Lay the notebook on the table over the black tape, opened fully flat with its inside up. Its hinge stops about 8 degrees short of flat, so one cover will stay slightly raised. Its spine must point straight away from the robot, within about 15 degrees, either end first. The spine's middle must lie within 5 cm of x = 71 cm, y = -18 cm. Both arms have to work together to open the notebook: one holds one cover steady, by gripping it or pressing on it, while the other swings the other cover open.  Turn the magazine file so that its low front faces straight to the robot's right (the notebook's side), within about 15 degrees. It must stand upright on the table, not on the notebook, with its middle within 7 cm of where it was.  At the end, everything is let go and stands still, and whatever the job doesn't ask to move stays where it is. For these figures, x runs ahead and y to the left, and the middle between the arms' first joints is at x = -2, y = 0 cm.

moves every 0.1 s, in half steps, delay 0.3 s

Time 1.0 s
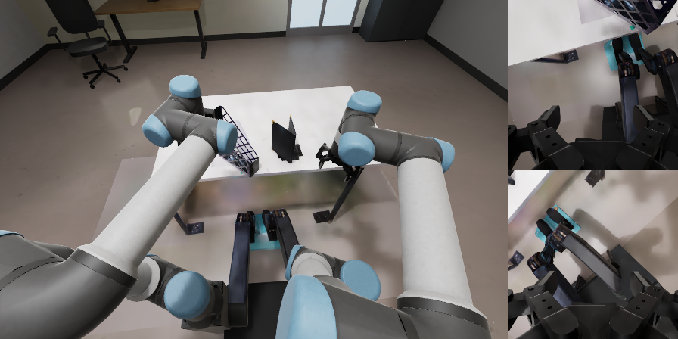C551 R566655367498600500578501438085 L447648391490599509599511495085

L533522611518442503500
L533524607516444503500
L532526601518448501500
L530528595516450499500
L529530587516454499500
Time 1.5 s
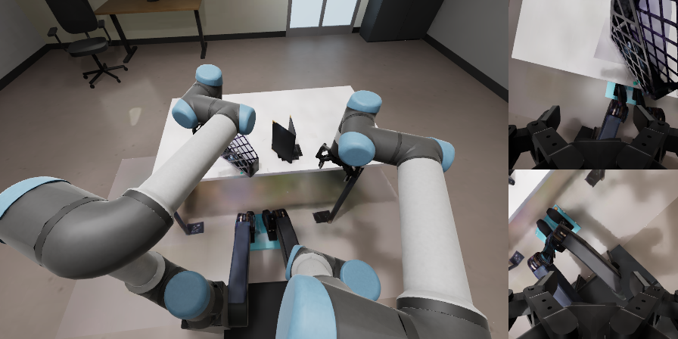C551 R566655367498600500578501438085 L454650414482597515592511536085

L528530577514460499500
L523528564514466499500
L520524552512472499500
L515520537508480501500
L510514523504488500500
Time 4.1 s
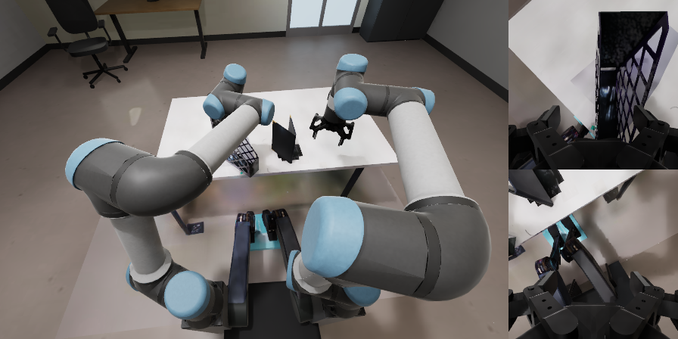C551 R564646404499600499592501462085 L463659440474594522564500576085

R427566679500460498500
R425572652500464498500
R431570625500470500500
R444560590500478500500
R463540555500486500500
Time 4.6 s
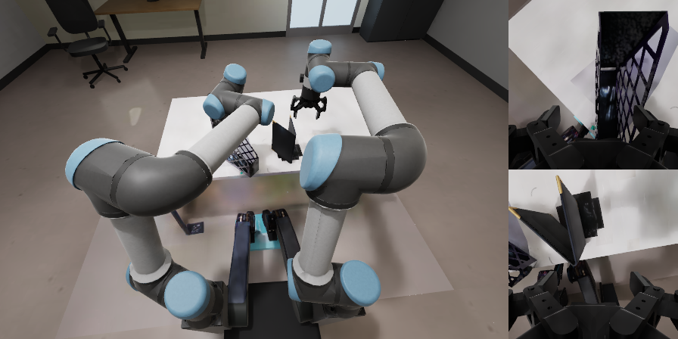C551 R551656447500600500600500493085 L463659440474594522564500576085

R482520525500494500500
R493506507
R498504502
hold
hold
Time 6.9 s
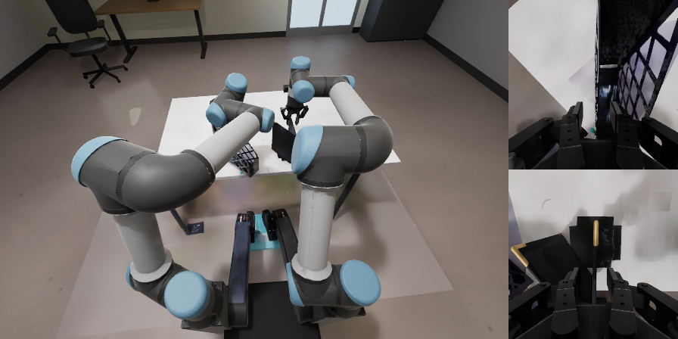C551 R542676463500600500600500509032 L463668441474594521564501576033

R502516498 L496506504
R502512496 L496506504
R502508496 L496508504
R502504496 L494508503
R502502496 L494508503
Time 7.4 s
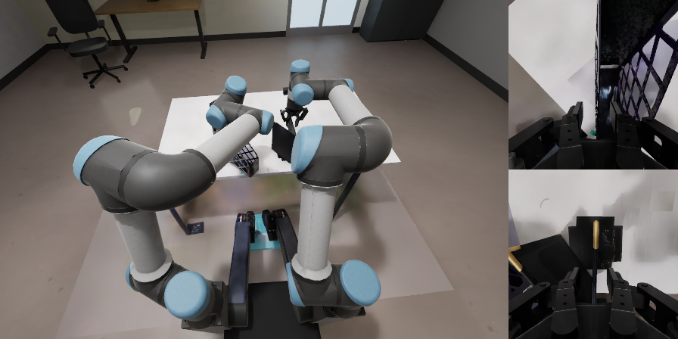C551 R542679463500600500600500509032 L462670442474594521564501576033

R502502496 L496506504
R502502498 L496506504
L496504504
L496504502
L498504502
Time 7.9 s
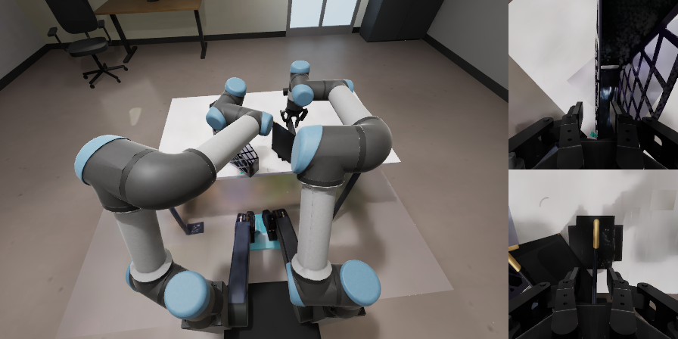C551 R542680462500600500600500509032 L461672442474594521564501576033

L498506502
L496504504
L496504504
L496504504
L498504502
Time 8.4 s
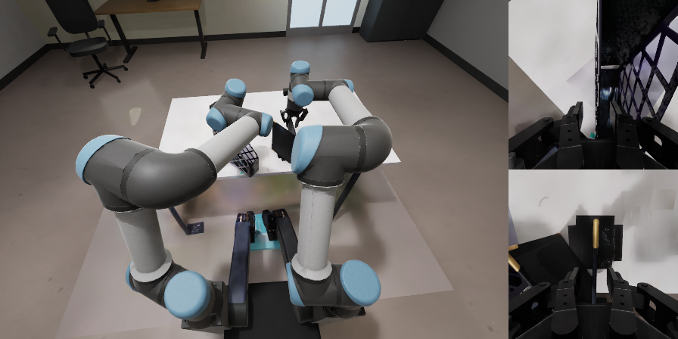C551 R543680462500600500600500509032 L461673442474594521564501576033

L496506502
L496506502
L498504502
hold
hold
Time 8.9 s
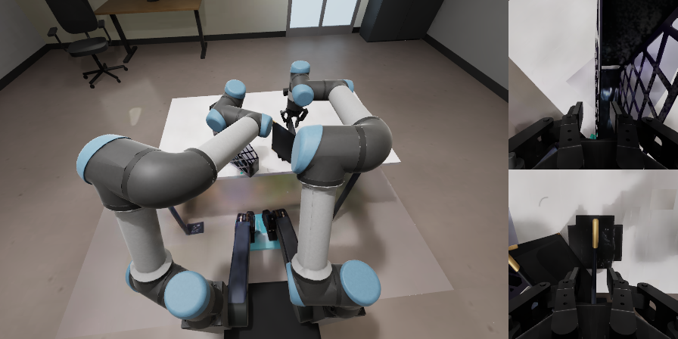C551 R543680462500600500600500509032 L461674443474594521564501576033

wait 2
R500500500500500500467 L498500502500500500467
R500500500500500500467 L498500502500500500467
R500500500500500500469 L498498502500500500470
R500500500500500500484 L500498500502500500485
R500500500500500500494
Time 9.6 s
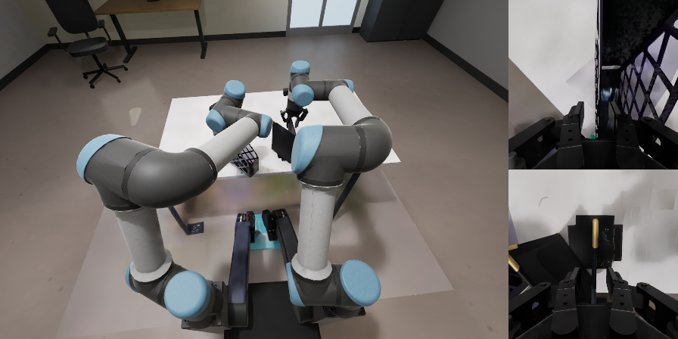C551 R543680462500600500600500509024 L461675443474594521564501576022

R500500500500500500494
R500500500500500500494
hold
hold
hold
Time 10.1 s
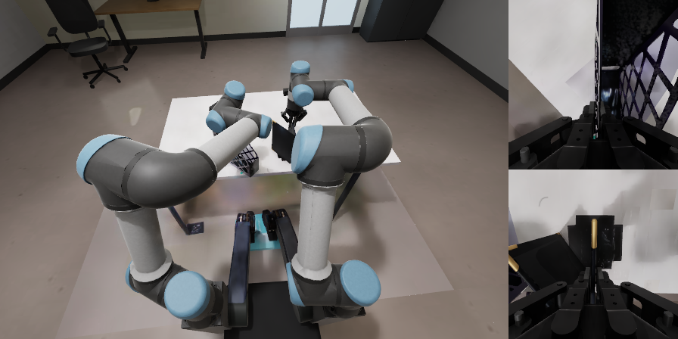C551 R543680462500600500600500509006 L460675443474594522564500576003

hold
R500488500 L500486500
R500476500 L500474500
R500478500 L500476500
R500486500 L500486500
R502494500 L500494502
R502494502 L500494502
R500496502 L500496502
R500496502
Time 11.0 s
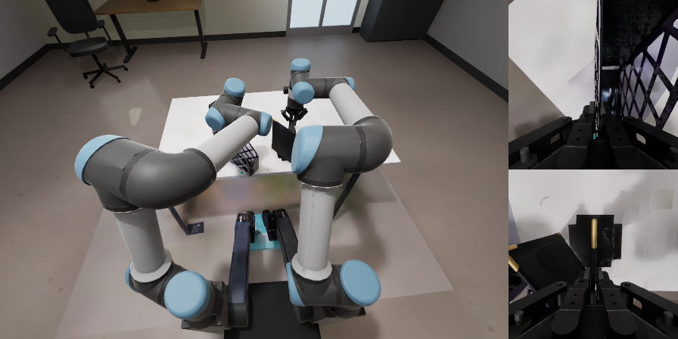C551 R543677462500600499600500509006 L460672443473594522564500576003

hold
hold
R490498499502486500494 L499498494500486500497
R482498497502470500494 L497498488500470500497
R476500494500458500494 L495500484500460500497
R476500494500458500494 L497502486500460500497
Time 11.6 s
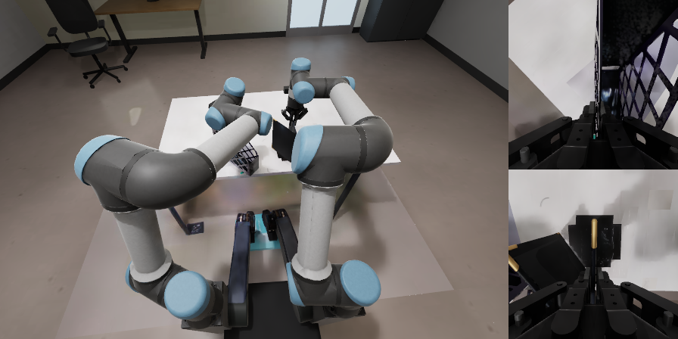C551 R543677462500600500599500510006 L460672443473594522564500577003

R482500495500472500494 L499504492498474500497
R482502495500474500494 L501506492498476500497
R483502493500476500494 L501508492498478500497
R481502490500472500494 L501508492500474500497
R485502491500474500494 L503508492500476500497
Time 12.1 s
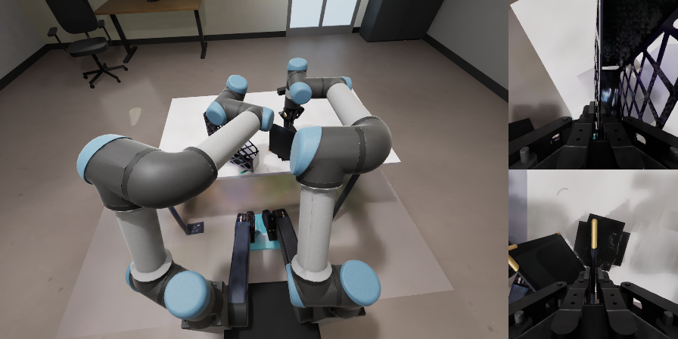C551 R539677462500600500594500535006 L459671440469594515543500590003

R485502491498476500494 L503508492498478500497
R485502489500476500494 L503508492498478500497
R487502491500480500494 L502508496498482500497
R489502491500482500494 L502510496498482502497
R489500493500484500494 L502510496498484502497
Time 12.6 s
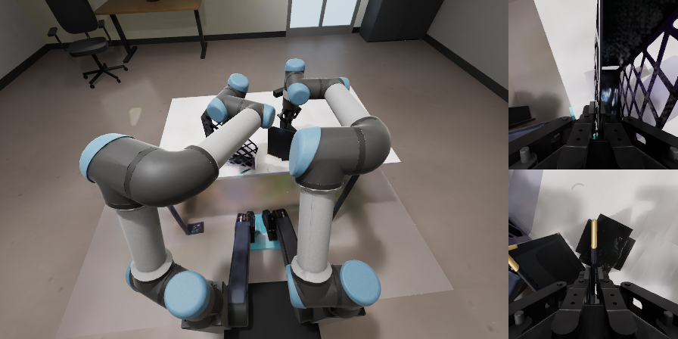C551 R537677460500600500585500552006 L459671438467594509525499597003

R489502491500484500494 L502510496498484500497
R489502491500484500494 L502508496500488500497
R491502491498486500494 L502508496498488500497
R491500493500488500494 L500508496498490502497
R492500495500492500494 L502508498498492500497
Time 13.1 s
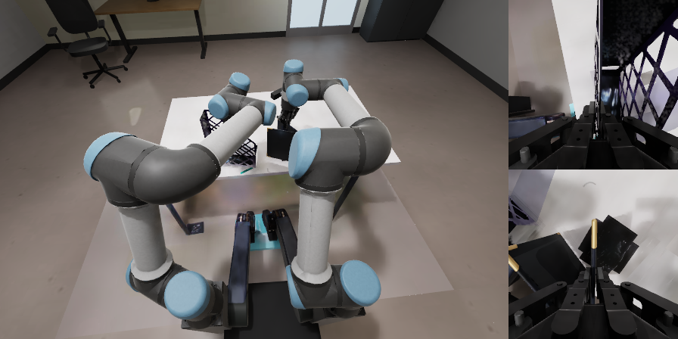C551 R535677459500600500578500563006 L459671437466594505513500599003

R492500495500492500494 L502508498500492500497
R493502493498492500494 L502508500500492500497
R493502493500490500494 L500508498498490502497
R493502493500490500494 L502508498498492500497
R493500493500490500494 L502510498498492500497
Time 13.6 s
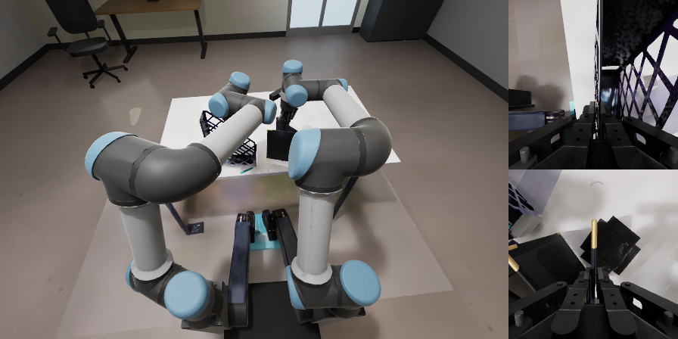C551 R534677457500600500573500568006 L460671436466594503506499600003

R493500493500490500494 L502510498498492500497
R493500493500490500494 L500508498498490502497
R493502493500488500494 L500508498498490500497
R493502493498490500494 L500508498500490500497
R493502493500492500494 L500508500498494500497
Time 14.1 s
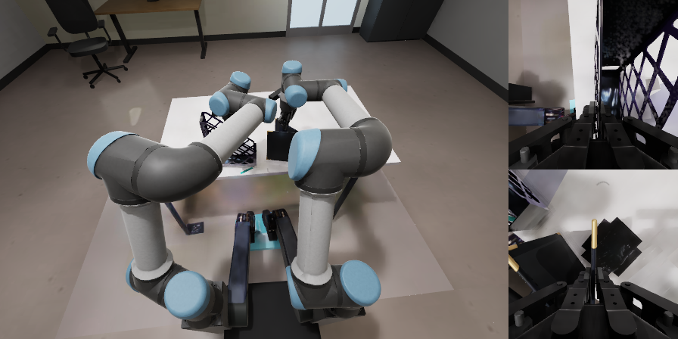C551 R533677457500600500568500573006 L460671436466594500499500600003

R494502496 L500508500
R494502498 L500508500
R496500498 L500508500
R496500498 L500508500
L500506500
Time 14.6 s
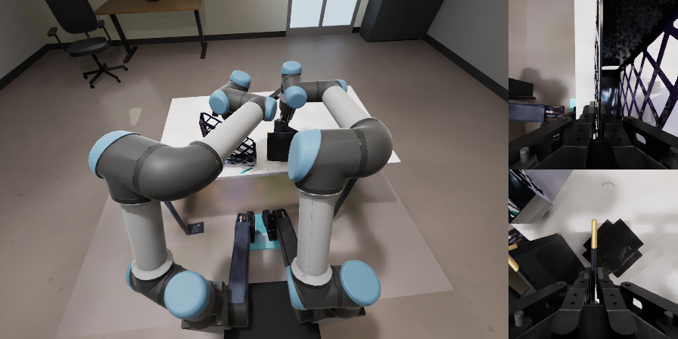C551 R533677456500600500564500577006 L460671435466594498494500600003

L500504498
hold
hold
hold
hold
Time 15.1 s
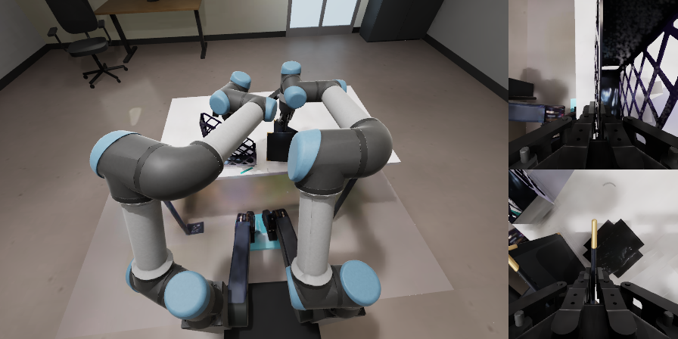C551 R532677456500600500564500577006 L460672435466594498494500600003

L500508500
L500514500
L500516500
L500512500
L500510500
L500508500
L500504500
hold
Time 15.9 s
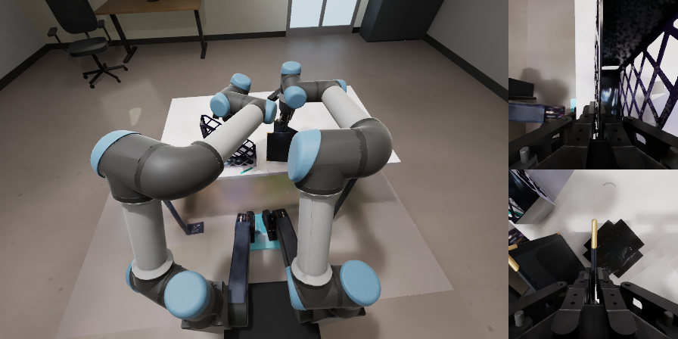C551 R532677456500600500564500577006 L460674435466594497494501600003

L502500502500500500540
L502498502500500500540
L506488500500500500540
L508476501502500500540
L512468501502500500540
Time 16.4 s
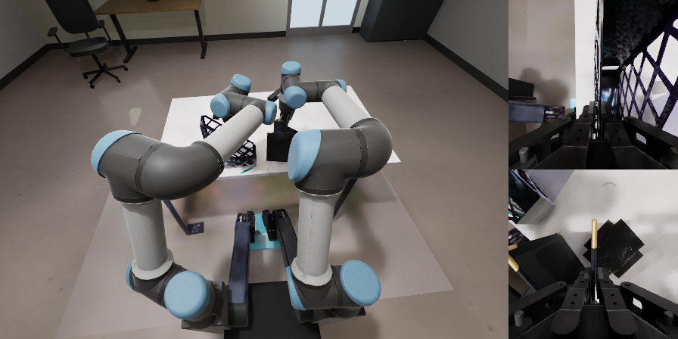C551 R532677455500600500564500577006 L460674435466594497494501600011

L512464501502500500540
L514462501500500500528
L514460501500500500515
L514460501
L510476501
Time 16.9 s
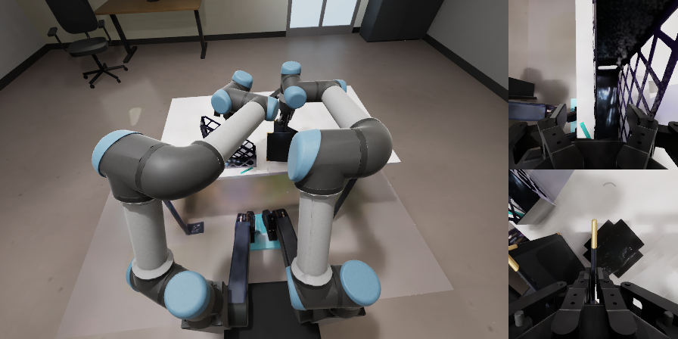C551 R532677455500600500564500577006 L461670435465594497494501600076

L506486500
L502494500
L502494500
L502494500
L502494500
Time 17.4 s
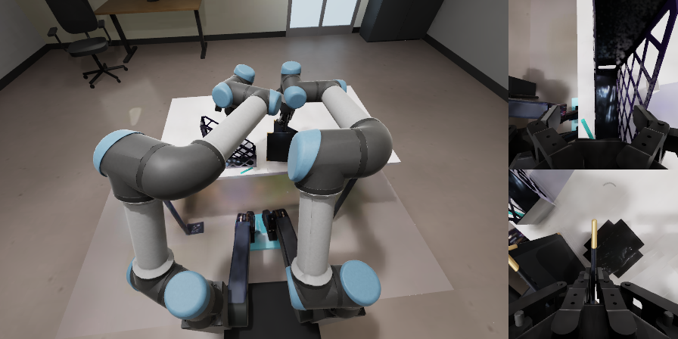C551 R532677455500600500564500577006 L463665436465594497494501600085

L502496500
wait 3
L506502500500500496500
L522514502501500488500
L546530506500498476500
L571546510499498464500
L591554516498498454500
L607558517496500446500
L617554520497502442500
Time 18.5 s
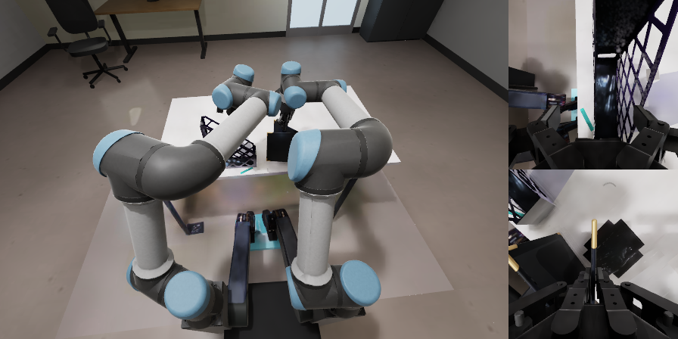C551 R532677455500600500564500577006 L469668436475597498493501600085

L623546520499504438500
L621534518501506438500
L613520515501508438500
L601508512501510444500
L586500509502510448500
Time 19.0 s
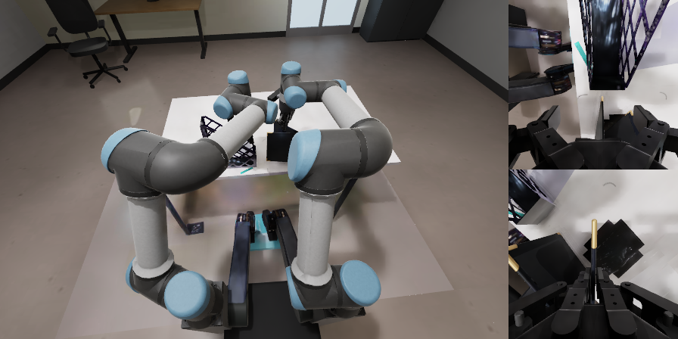C551 R532677455500600500564500577006 L498677441524597498496503600085

L566496503503510458500
L546498500503508466500
L526502500500506480500
L510510501499502492500
L500512502
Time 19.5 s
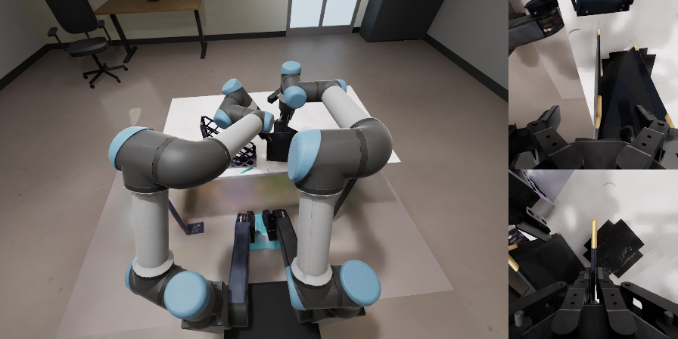C551 R532677455500600500564500577006 L516675443557582497504500600085

L496514502
L496512500
L496512500
L498512500
L498508500
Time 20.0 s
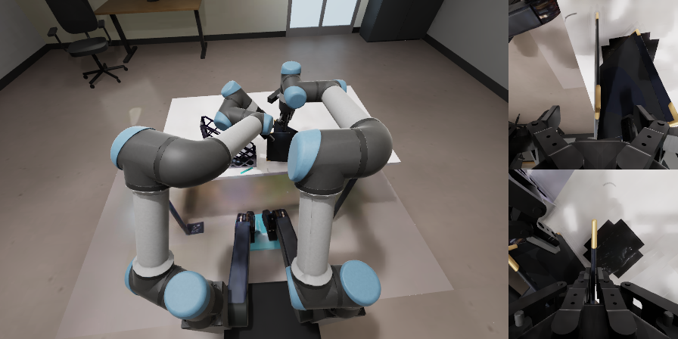C551 R532677455500600500564500577006 L518674443562579497506500600085

L498506500
hold
hold
hold
hold
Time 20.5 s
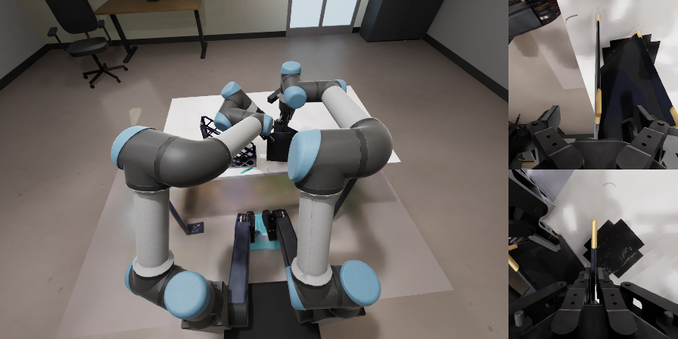C551 R532677455500600500564500577006 L518676443561579496506500600085

L500500500500500500460
L500500500500500500460
L500500500500500500460
L500500500500500500460
L500500500500500500460
L500500500500500500460
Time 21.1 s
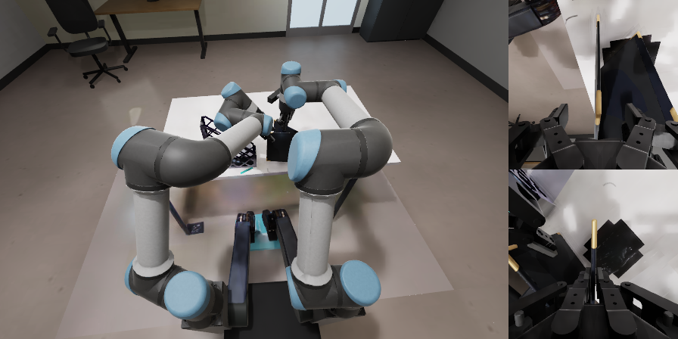C551 R532677455500600500564500577006 L518676443561579496506500600051

L500500500500500500474
L500500500500500500490
L500500500500500500494
L500500500500500500494
L500500500500500500494
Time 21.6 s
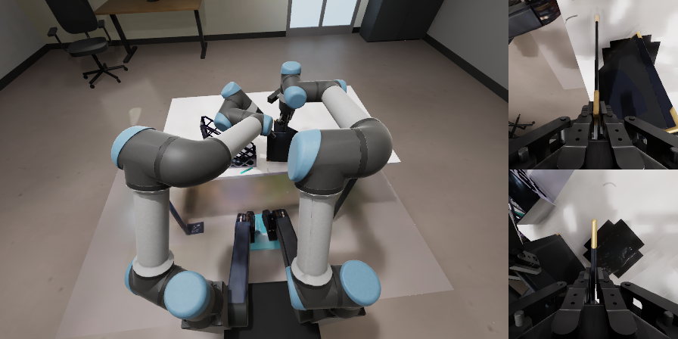C551 R532677455500600500564500577006 L518676443561579496506500600006

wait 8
R507500509500516500494
R517500517500532500494
R524502522500546500494
R526502522500546500494
R528502520498546500494
R531502519498546500494
R533502517500546500494
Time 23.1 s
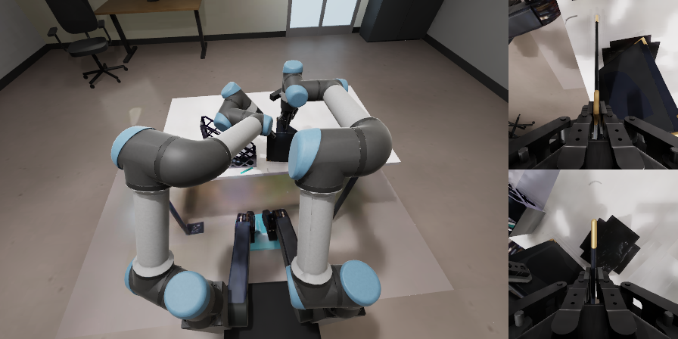C551 R535677458500600500577500564006 L518676443561579496506500600006

R533502515500546500494
R533502513500546500494
R535502509498548500494
R536502507500548500494
R536504505500546500494
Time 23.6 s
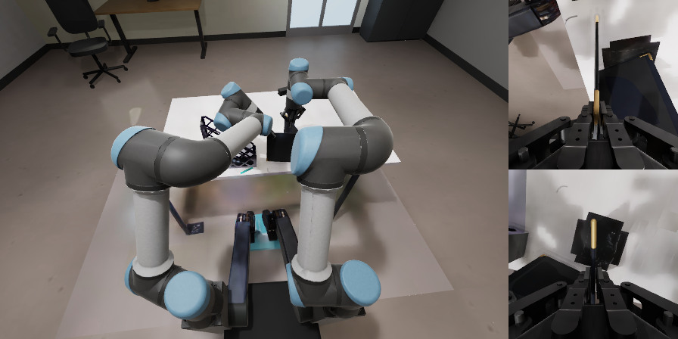C551 R541676461500600500594500533006 L518676443561579496506500600006

R534504503500546500494
R534502499500546500494
R535502495500546502494
R535502493500546502494
R533502491500546502494
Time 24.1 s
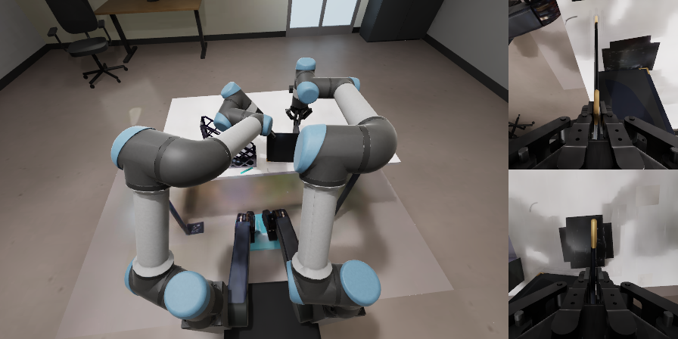C551 R549677462500600500600500498006 L518676443561579496506500600006

R533500489498546500494
R531500487500546500494
R531500485500546500494
R530502482500546500494
R528502480498546500494
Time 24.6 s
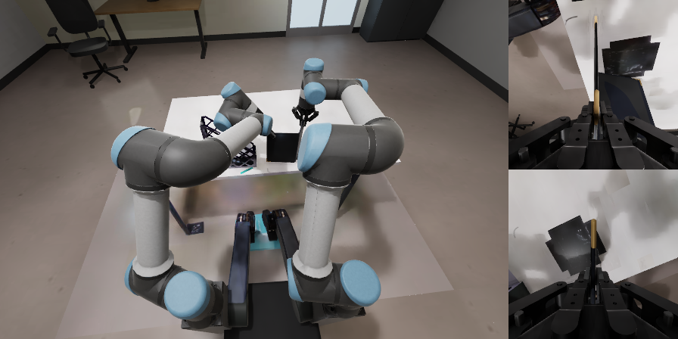C551 R556677461500600500593500463006 L518676443561579496506500600006

R526502478500546500494
R524500476500548502494
R522500474500546502494
R520500474500544502494
R512502481500530500494
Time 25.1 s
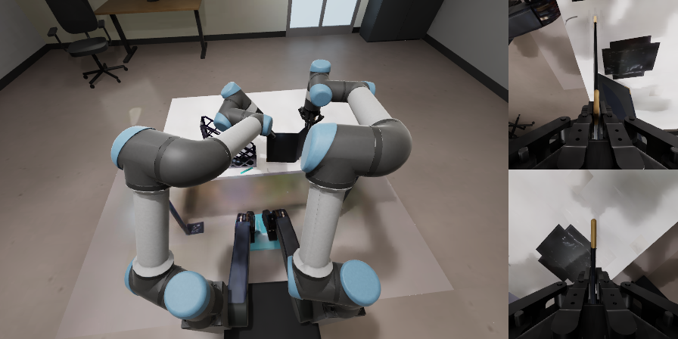C551 R562677457501600500574500433006 L518676443561579496506500600006

R509502483500528500494
R509502483500528500494
R510502481500530502494
R507502483500528502494
R505502482498524502494
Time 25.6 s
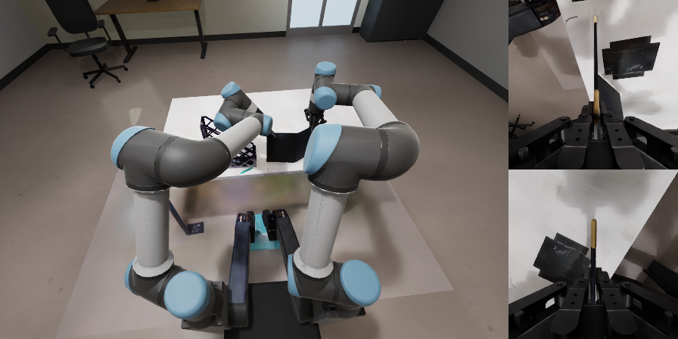C551 R566677452501600500553500415006 L518676443561579496506500600006

R505500482500524500494
R503500484500522500494
R503500486500520500494
R503502486500518502494
R501502488500516502494
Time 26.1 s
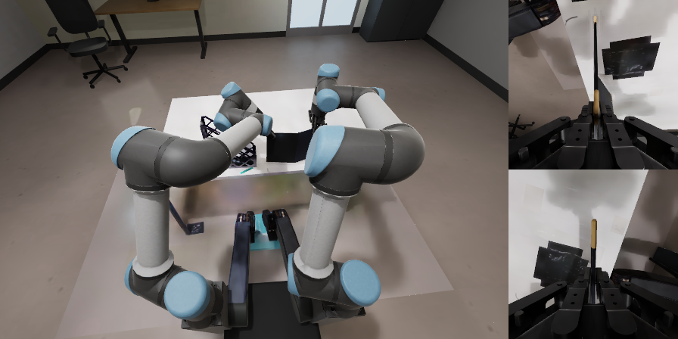C551 R568677448500600500535500406006 L518676443561579496506500600006

R501502488500516502494
R501502490498514500494
R501502490500512500494
R501502492500510500494
R501502492500510502494
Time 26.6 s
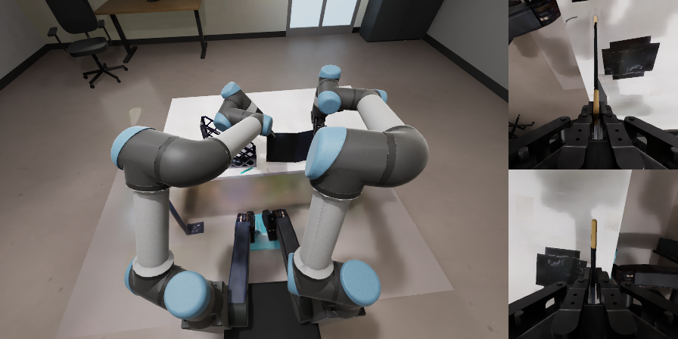C551 R568677446500600500522500402006 L518676443561579496506500600006

R500502494498508502494
R499502494500508502494
R499502494500508500494
R499502494500510500494
R499502494500508500494
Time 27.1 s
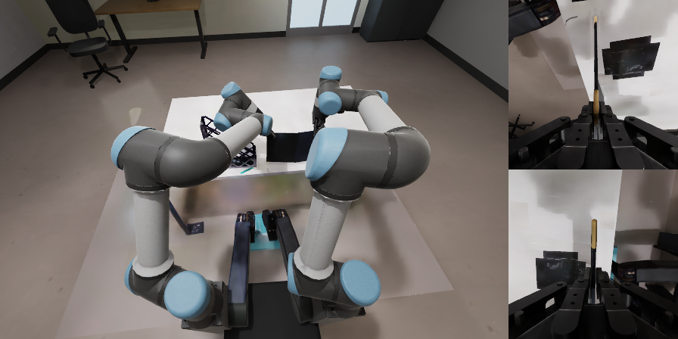C551 R568677444500600500515500401006 L518676443561579496506500600006

R499502494500508502494
R499502494500508502494
R499502494500508502494
R499502494500508500494
R499502494500508500494
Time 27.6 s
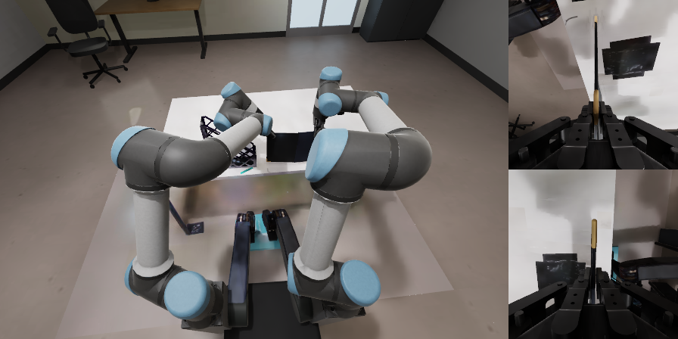C551 R569677443500600500508500400006 L518676443561579496506500600006

R499502494498508502494
R498502496
hold
hold
hold
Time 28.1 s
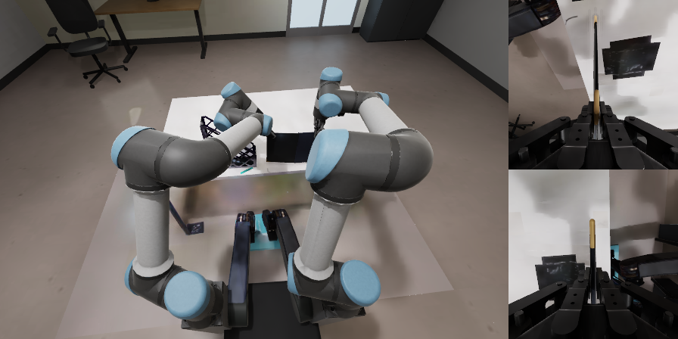C551 R569677441500600500503500400006 L518676443561579496506500600006

L500498500500500500540
L500498500500500500540
L494488501500500500540
L486480503500500500540
R500502502516498499494 L478472502500500500540
